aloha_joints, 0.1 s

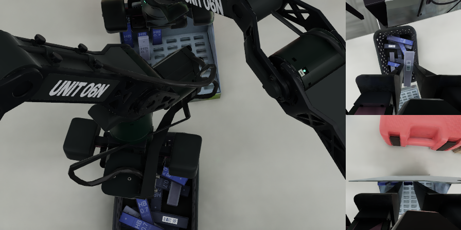R joints 32 158 123 -35 10 25, 495 -1 104, 37 5 -93, 12 -99 0, 24. L joints -51 127 70 -40 6 141, 204 32 132, -15 1 -99, 18 98 -2, 17. Camera -13 -13 838, 40 -2 -92, -2 -100 1
[-0.885, 2.212, 1.215, -0.700, 0.107, 2.461, 0.22, 0.555, 2.751, 2.149, -0.609, 0.178, 0.443, 0.30]

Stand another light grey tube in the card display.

[-0.756, 2.170, 1.187, -0.699, 0.189, 2.475, 0.00, 0.555, 2.719, 2.123, -0.614, 0.178, 0.442, 0.30]
